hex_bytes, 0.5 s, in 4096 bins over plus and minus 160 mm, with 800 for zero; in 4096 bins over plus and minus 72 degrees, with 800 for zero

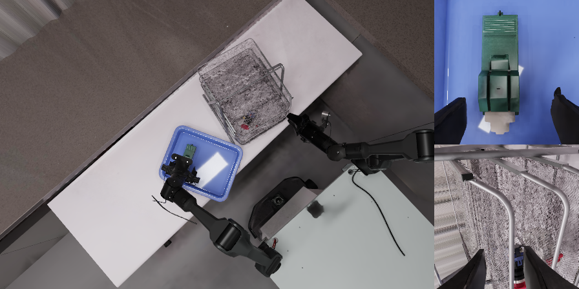R 294 1104 267, -61 42 67, 23 91 -36, 31. L -136 1206 79, 11 91 41, 93 5 -36, 72. Camera 1288, 0 99 14, 100 0 0

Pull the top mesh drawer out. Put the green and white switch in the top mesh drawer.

8307D292E8037FB80BBA67BB7C9A717C58AE7CD487
